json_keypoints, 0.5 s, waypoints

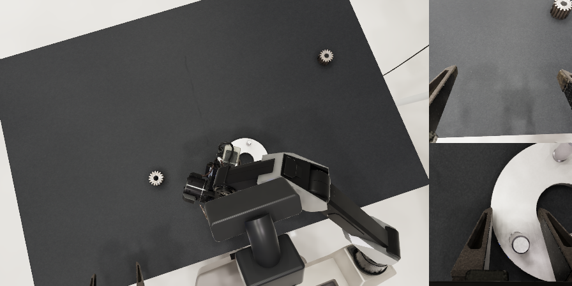R 330 -46 14, 57 -35 -74, -52 -86 1, 46. L 140 319 135, 87 -4 -50, -7 -100 -3, 97. Camera 228 36 930, 18 -6 -98, -31 -95 0
{"right": {"points": [262.0, -3.4, 103.1, 347.4, -17.2, 13.7, 313.4, -73.8, 14.3]}, "left": {"points": [36.2, 323.9, 194.3, 136.4, 260.5, 132.9, 144.2, 377.2, 136.6]}}

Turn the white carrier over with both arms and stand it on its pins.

{"right": {"points": [266.7, -6.1, 102.0, 339.7, -39.9, 12.3, 328.3, -58.0, 12.4]}}
